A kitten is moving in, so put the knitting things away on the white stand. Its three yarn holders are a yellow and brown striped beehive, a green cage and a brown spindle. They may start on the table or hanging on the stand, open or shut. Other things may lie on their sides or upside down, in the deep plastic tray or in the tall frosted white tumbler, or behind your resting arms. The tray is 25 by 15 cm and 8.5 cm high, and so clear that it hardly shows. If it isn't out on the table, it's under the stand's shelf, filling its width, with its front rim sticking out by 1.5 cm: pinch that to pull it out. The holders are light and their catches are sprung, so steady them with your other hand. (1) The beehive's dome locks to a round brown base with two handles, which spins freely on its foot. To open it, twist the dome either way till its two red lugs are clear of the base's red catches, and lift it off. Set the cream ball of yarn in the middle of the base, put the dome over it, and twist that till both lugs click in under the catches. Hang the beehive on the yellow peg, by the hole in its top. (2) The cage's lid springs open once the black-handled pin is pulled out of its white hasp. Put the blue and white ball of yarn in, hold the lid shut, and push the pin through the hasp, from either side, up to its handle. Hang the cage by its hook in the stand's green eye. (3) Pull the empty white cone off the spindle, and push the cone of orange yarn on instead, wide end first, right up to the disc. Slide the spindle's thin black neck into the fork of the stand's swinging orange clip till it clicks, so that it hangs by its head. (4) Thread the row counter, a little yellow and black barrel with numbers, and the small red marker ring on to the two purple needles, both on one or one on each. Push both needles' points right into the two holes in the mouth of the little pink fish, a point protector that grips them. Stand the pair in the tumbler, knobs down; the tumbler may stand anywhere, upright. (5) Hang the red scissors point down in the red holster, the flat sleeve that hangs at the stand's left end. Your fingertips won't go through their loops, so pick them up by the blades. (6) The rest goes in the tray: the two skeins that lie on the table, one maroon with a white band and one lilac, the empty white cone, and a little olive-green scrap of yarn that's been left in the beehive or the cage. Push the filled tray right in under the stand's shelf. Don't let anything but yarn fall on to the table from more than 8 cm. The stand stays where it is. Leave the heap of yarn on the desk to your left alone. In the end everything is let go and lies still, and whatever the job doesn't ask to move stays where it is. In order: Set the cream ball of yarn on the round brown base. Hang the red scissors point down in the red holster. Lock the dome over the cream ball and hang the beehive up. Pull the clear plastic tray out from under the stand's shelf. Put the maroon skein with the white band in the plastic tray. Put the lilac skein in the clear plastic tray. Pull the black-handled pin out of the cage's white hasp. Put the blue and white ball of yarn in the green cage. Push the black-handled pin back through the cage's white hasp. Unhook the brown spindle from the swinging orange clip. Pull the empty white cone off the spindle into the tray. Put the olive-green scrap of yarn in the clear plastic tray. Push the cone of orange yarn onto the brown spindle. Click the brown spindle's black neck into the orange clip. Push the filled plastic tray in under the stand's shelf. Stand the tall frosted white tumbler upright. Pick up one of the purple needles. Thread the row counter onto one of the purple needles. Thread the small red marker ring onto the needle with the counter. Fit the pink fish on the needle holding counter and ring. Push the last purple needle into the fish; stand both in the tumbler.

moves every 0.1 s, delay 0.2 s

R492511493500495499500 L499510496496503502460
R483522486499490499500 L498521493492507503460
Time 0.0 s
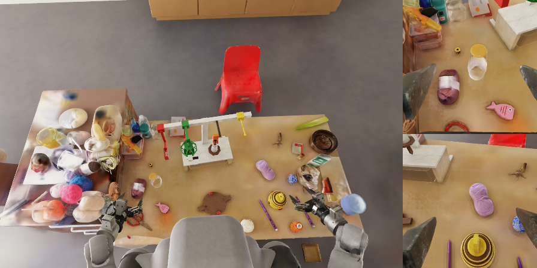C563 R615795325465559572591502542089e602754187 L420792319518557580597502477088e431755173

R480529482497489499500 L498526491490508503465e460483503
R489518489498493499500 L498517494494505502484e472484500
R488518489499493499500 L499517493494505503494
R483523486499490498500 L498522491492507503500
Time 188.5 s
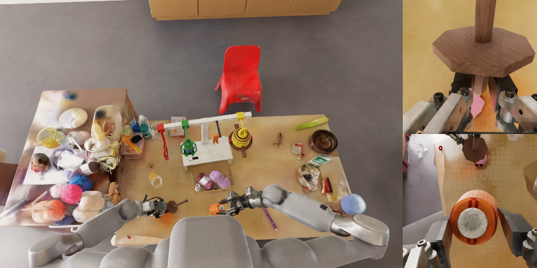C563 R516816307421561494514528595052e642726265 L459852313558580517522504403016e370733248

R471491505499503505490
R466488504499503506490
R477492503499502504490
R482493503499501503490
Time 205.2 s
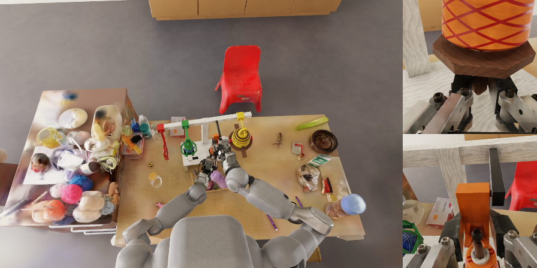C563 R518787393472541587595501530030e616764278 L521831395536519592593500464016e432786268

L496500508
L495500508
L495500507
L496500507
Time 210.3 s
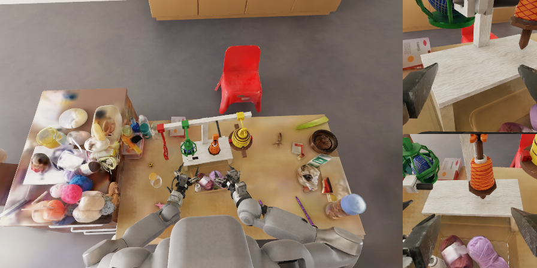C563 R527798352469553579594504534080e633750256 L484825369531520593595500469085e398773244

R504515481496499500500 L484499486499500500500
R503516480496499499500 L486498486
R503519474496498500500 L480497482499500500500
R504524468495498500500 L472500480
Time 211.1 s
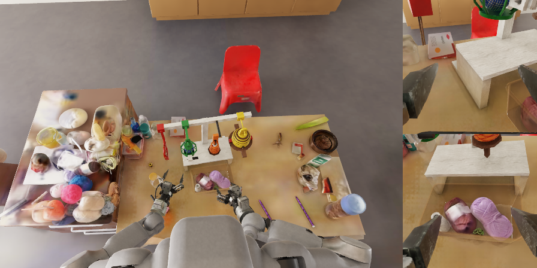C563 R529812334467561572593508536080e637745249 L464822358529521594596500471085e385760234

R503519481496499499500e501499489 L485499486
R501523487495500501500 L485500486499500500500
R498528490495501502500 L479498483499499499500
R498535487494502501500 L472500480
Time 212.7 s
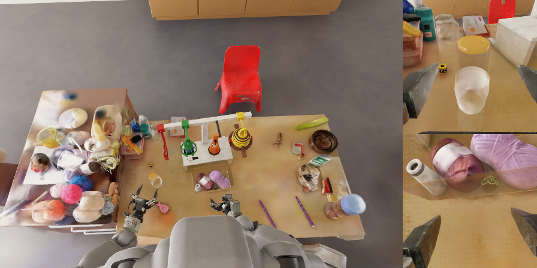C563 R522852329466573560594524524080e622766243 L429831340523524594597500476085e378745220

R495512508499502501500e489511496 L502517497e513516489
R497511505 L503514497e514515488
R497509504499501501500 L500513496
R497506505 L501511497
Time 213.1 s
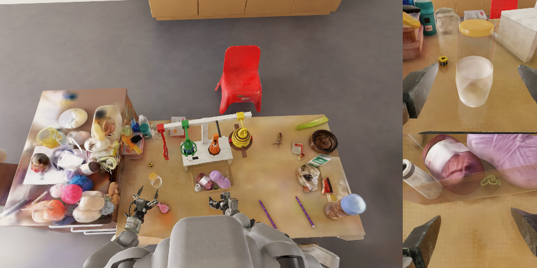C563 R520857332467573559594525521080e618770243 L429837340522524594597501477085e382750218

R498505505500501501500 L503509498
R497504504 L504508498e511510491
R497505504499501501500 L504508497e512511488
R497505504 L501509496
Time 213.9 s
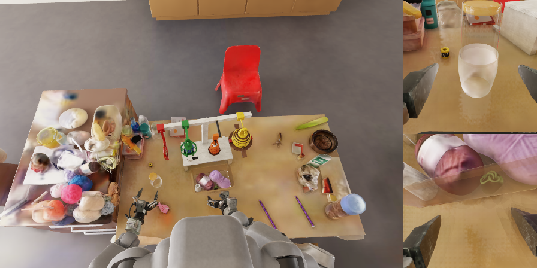C563 R519861334467574559594527519080e615772244 L427842340521525594598501478085e387755214

L504503497
L504503497
L504503497
L504503497
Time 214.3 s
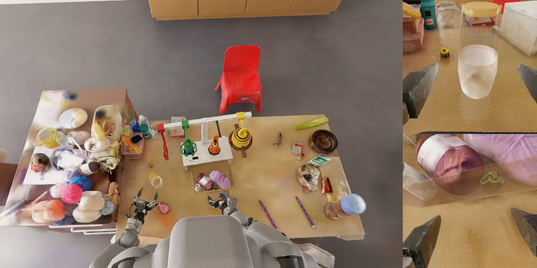C563 R518861334466574559594528519080e615772244 L428842340521525594597501478085e387756213

L504502498
L503502499
L502501499
hold
hold
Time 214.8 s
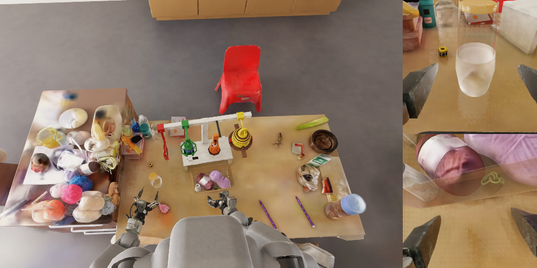C563 R518861334466574559594528519080e615772244 L429843339522525594597500477085e388757214

hold
R499500507 L503502515
R499500514 L506504529
R500499513 L504500528
R499500514 L503503527e516520506
R497501516 L504508531e520525509
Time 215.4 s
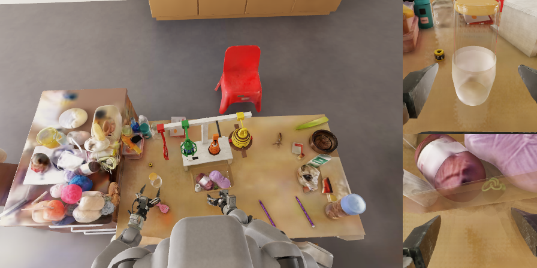C563 R518860338466573559594527519080e614773246 L431843347522525594597500477085e391761216

R498499515 L501503527
R497498518 L497500514
R495499521 L498501503
R494498526
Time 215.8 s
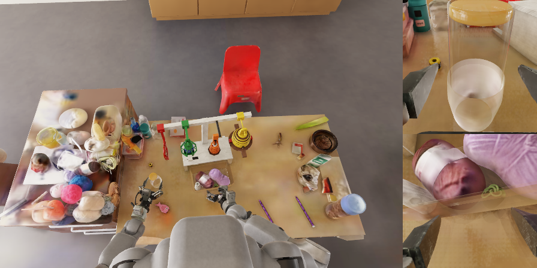C563 R517861343466574558594527520080e612775249 L432846356522525594597500477085e395767219

R494498527e485510508
R493499529e483510509
R494499532 Le505503496
R495498536 Le506503495
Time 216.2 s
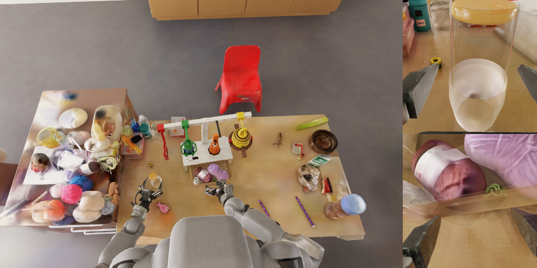C563 R514861353466574558594527520080e607778254 L432846356522525594597500477085e396767219

R495498537
R495498534
R496498528
R497499522
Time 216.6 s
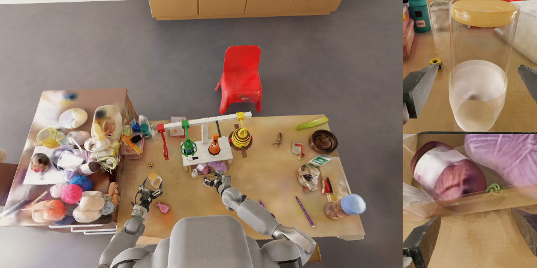C563 R512861367466574559594527520080e601780261 L432846356522525594597500477085e397768218

R498499513
R499499511
R498500511
R498499512
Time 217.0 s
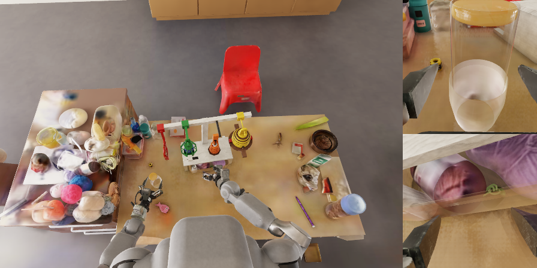C563 R511861372466574559594527520080e598781265 L432846356522525594597500477085e397768218

R499499510 Le505503496
R499499508 Le506503495
R499499507
R499499507
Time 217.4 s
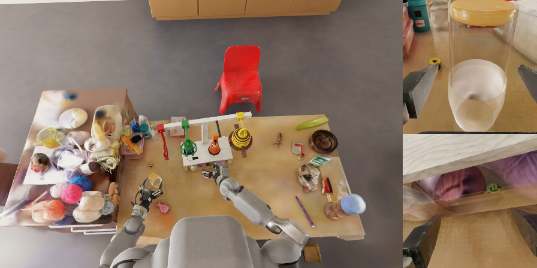C563 R511861376466574559594527520080e597781268 L432846356522525594597500477085e398769217

R499499507
R500499506
R500498506
R500497505
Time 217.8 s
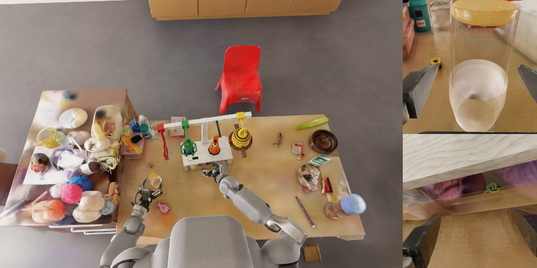C563 R510862377466574558594527520080e596781269 L432846356522525594597500477085e398769217

R500496505
R500495505
R500495505
R500495505
R500495505
R500495505
R500496505
R500496505
R500496504
R500496504
R500496504
R500496504
R500496504
R500496504 L500500500500499500494
R500496504 L500500500500499500494
R500496504 L501499500500500499488
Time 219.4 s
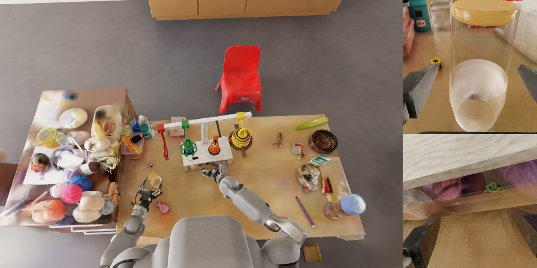C563 R510862377466574558594527519080e595781269 L432846356522525594597501478084e398769217

R500496504 L501498501500500499488
R500496504 L500498501500500500488
R500496504 L499498501500500500488
R500496504 L499498501500500500488
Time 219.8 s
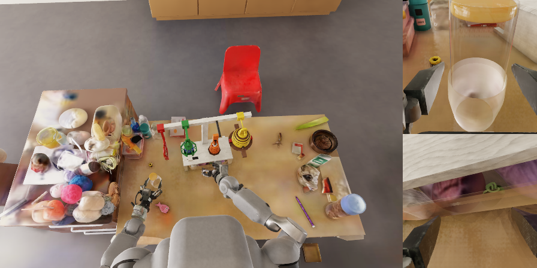C563 R510862377466574558594527519080e595781269 L432846356522526594597500478067e399769217

R500496504 L499499501501500500488
R500496504 L500498500501500500488
R500496504 L500499500500500500488
R500496504 L500499501500500500488
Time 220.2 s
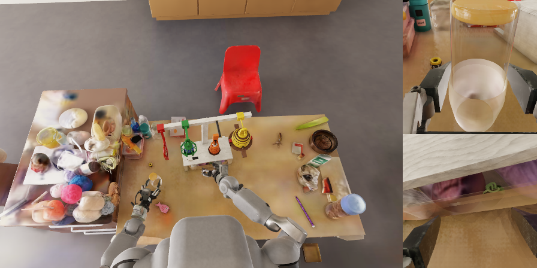C563 R510862377466574558594527519080e595781269 L432846356522525594597500478054e398769217

R500496504 L500499501500500500488
R500496504 L500499501500500500494
R500496504 L500499501500500500494
R500496504 L500499501500500500494
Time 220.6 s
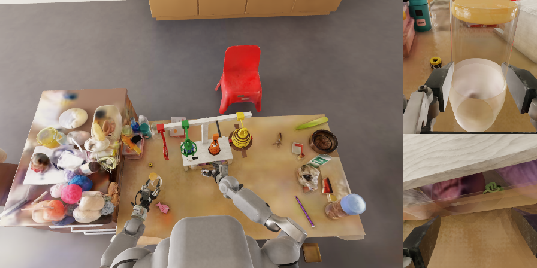C563 R510862377466574558594527519080e595781269 L432846356522525594597500478052e398769217

R500496504 L500499501500500500504
R500496504
R500496504
R500496504
R500496504
R500496504
R500496504
R500496504
R500496504
R500496504
R500496504
R500496504
R505489492501501500460 L500486500498500502490
R511482480501500500460 L500472500497501503490
R514481471500500501460 L502462501497501503490
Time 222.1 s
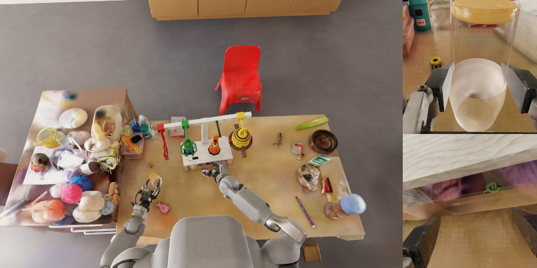C563 R511860377467574559594527519071e597781268 L432845356521528594598501478052e397767216

R512494473498500500476 L503473500
R515501472498498499488 L505478500496502503490
R523502470498498497495 L502482498492502506490
R530504466497498496500 L502473501493502507490e485480499
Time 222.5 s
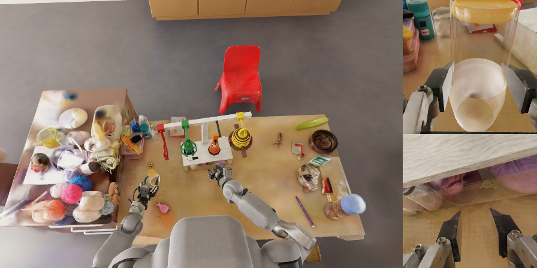C563 R515852370466572560594528520030e605778261 L432835355521535591597504477052e390760215

R519505473497498498500 L504480501495502504490e492488498
R521507474498498498500 L503489501501506512490
R525507471498497497500 L501497500504511522490
R531509467497497496500e528478486 L501501499505513525490
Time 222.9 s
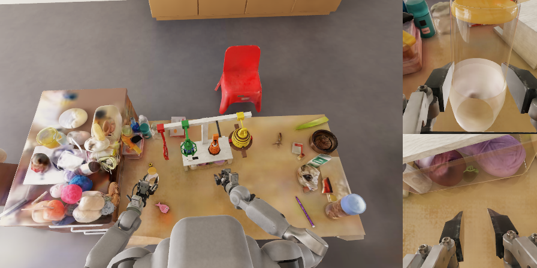C563 R524851362467574559594525522029e613773256 L432828356519543588594516471052e385754216

R522507475497498497500 L501500500503508516490
R521507474497498497500 L500502499502508516490
R524507469497497497500 L500500500505511523490
R530508466497497497500 L500499501505512525490
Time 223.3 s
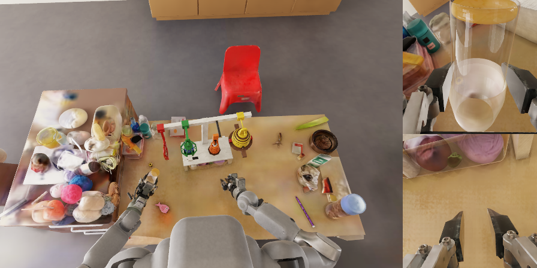C563 R533851354468575558595522524029e622766252 L433828355520544588580545460052e382751219

R523507475498498498500 L501501500503508517490
R523508474497498497500 L500499500503508517490e498498503
R526507471497498497500 L500500500504511523490
R531507468497498496500 L500500500505512525490
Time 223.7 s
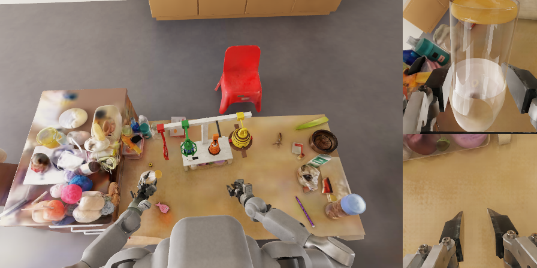C563 R542852345469577556595519526029e629757248 L433828355519543588555570454052e379748222

R522507474497498497500 L500501500503509517490
R522506474497498497500 L500501500503508517490
R527505471498497497500 L498501500504511523490
R532507467497497496500e515470488 L500501500504512525490
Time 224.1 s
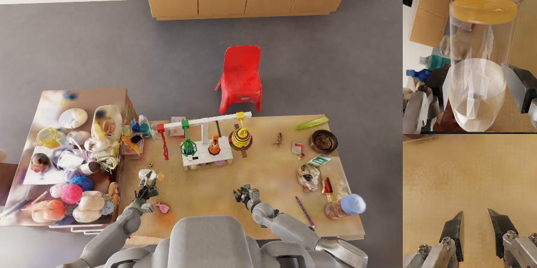C563 R551852338470578555595516528029e635748244 L433828355519543588523585453052e378746224

R523508473497498497500e509481490 L499501500503508517490
R522506474497499497500 L500504500497504508490
R527505470497498497500 L499508499493502507490
R531506467497497496500 L500504502493502508490e499500505
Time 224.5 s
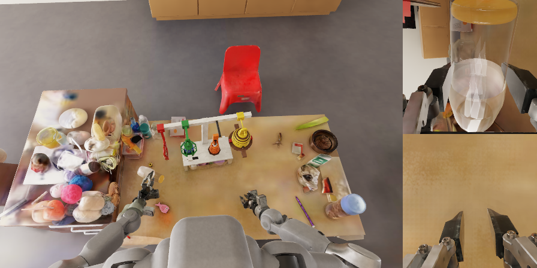C563 R560852330472580553594513531029e640739242 L433831354519547586495588453052e376744227

R524507473497498497500 L502503501495501505490
R523507473497498497500 L500501503495500504490
R527506469497498497500 L500505501492501506490
R531507464496497496500 L501505502492502507490
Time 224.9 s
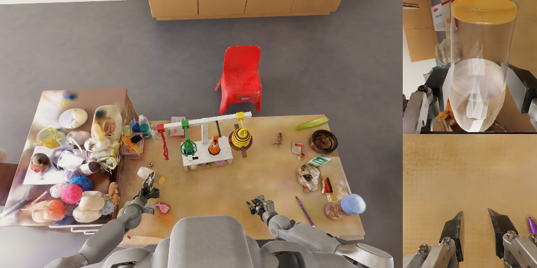C563 R569852322473580553594510533029e644728243 L433834354516557580487582444052e376744230

R523508470496498497500 L501502502495502505490
R523507471496498497500 L501503502495501505490
R528506468497498496500 L500506500493501506490
R534507465496497495500 L502506502492502506490
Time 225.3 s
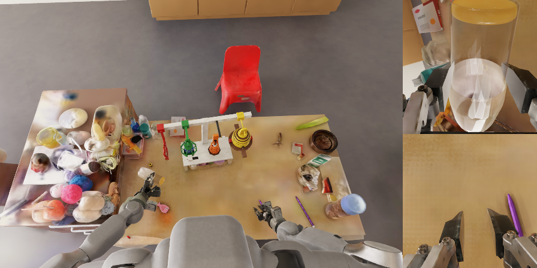C563 R578852314473582551593508535029e646718245 L433836354512567573478574436052e376745233

R525508470496498497500 L501503503495501505490
R526507472497498497500 L502502503495501505490
R529506468497498496500 L501507500492502506490
R535507464496498495500 L501506502492502507490e507514511
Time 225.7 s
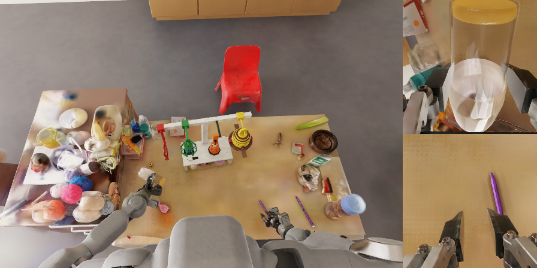C563 R587852306474583550592506538029e647710249 L433839353507575565470564429052e377747237

R526506471496498496500 L500504503495501505490e507512506
R526510472496498496500 L500504503495500504490
R528513470497498497500 L497506502493501507490
R534516465496498496500 L500507502492502507490
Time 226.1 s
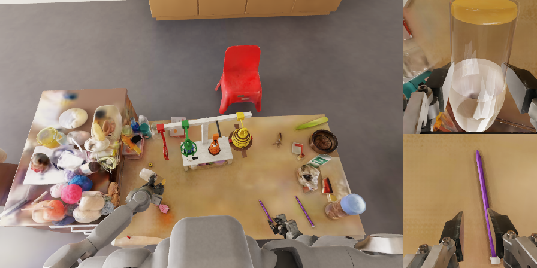C563 R596853298476584549591502540029e647705251 L433842353501582557464554424052e379751242

R526512472496499496500 L501505502495501504490
R514507483497499497500 L500507502492501506490
R506504490 L498512499487502511490
R506503491 L501511503487503511490
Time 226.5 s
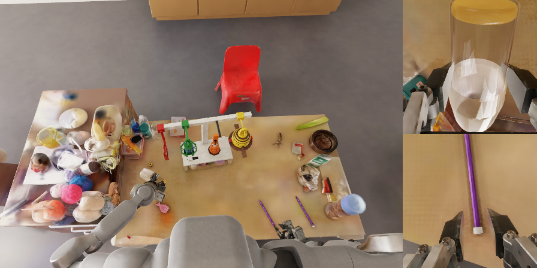C563 R603856291478586547591500542029e647704252 L433845352494588547457540419052e382755249

R506503491 L500512503487503511490
R505503491 L498516502486502512490
R505504491 L498518502486502512490
R505504491 L498519502491501508490
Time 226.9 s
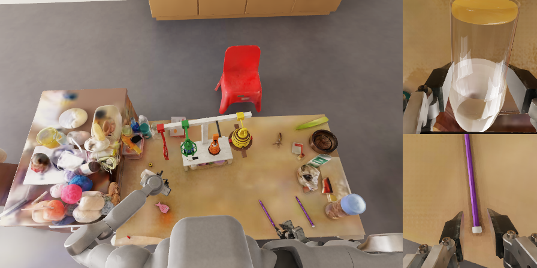C563 R604856291478586547591500543029e647704252 L433851351480594529449515415052e389761261

R505504491 L497518502496500504490
R505503491 L496517499497500502490
R505503491 L498514500498500502490e503498510
R503503492 L499510500e501496511
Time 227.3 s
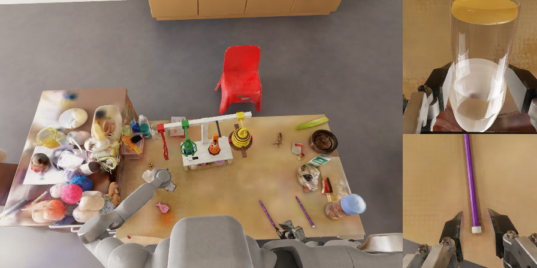C563 R604856291478586546591500542029e647704252 L433858351474594520447503415052e395764270

R503503493 L499508501499500502490
R503502493 L499507500
R503502493 L499507500499500501490
R503503493 L499507500
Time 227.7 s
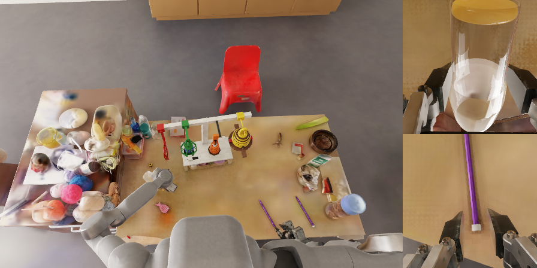C563 R604856291478586546591500542029e647704252 L433861351472594519447501415052e396764272

R503502493 L500507500499500501490e501497508
R503502494 L500505500e500495509
R503502494 L498502501
R503502494 L498501501
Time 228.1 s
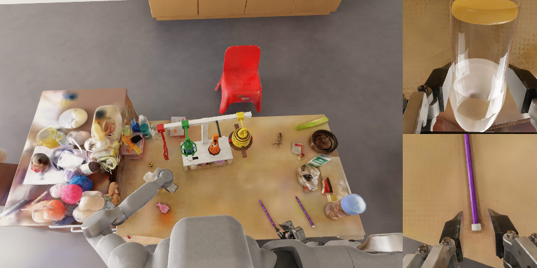C563 R604856291478586546591500542029e647704252 L433863351471594518446500416052e397764274

R503502494 L498501500
R503502494 L498501500
R502502495
R502501497
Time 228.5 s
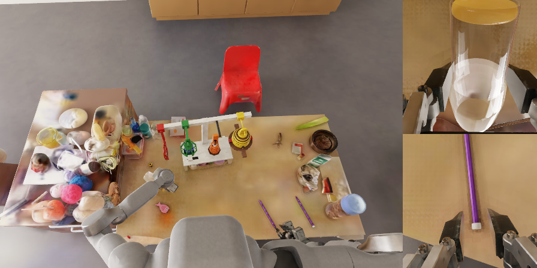C563 R604856290479586546591500542029e647704252 L433863352471594518446500416052e397763275

R501501498
hold
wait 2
L500500499499500500536
L500500499499500500536
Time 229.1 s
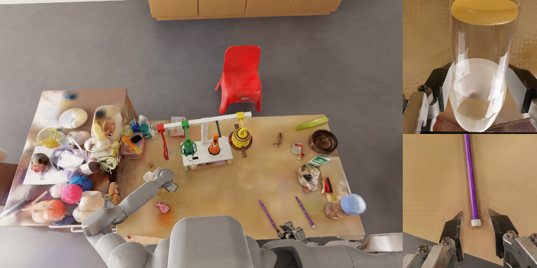C563 R605857289479587545591500542029e647704252 L433864352471594518447500415052e397763275

L501500500500501500528
L502500500500501500510
L502499500
L502499500
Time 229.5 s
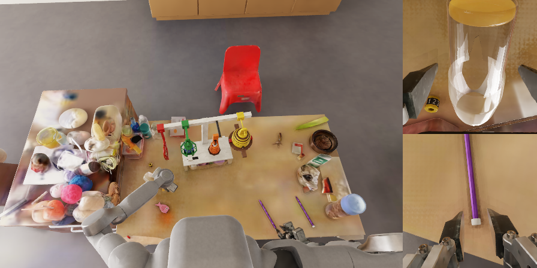C563 R605857289479587545591500543029e647704252 L432864351470594518447499415087e397763275

L502499500
L502499500
L501499501496500493500
L499500502492500486500
L489497508492499485500
L489498506491499485500
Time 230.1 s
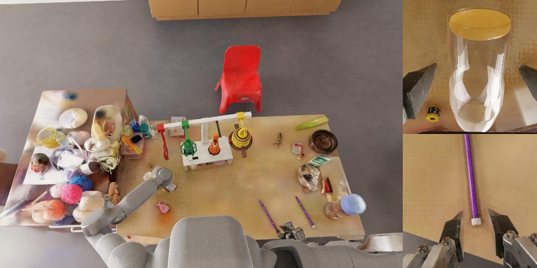C563 R605857289479587545591500542029e647704252 L434864351481598511445499416087e396762275

L491498505491498485500
L490499506491498485500
L489499506491498485500e499490513
L490500505491498485500e502490517
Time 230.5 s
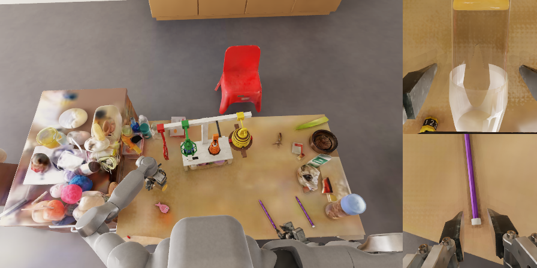C563 R605857289479587545591500542029e647704252 L433863352504600496445499417087e394759277

L489500505491499485500
L490501503490499485500
L491501504494498492500
L493501503
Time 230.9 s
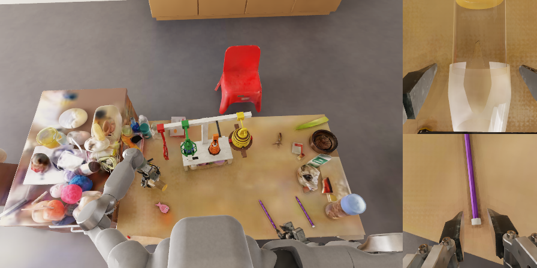C563 R605857289479587545591500542029e647704252 L431862352528594481444500417087e396757282

hold
hold
hold
hold
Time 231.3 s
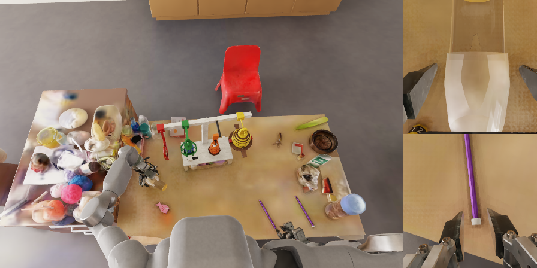C563 R605857289479587545591500542029e647704252 L429863353529594481446499416087e398757285

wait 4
L500500500500500500494
L500500500500500500494
L500500500500500500488
L500500500500500500488
L500500500500500500488
L500500500500500500488
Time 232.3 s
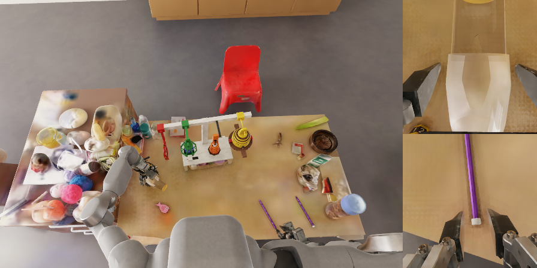C563 R605857289479587545591500542029e647704252 L429863353529594481446499416075e398757285

L500500500500500500488
L500500500500500500488
L500500500500500500488
L500500500500500500488
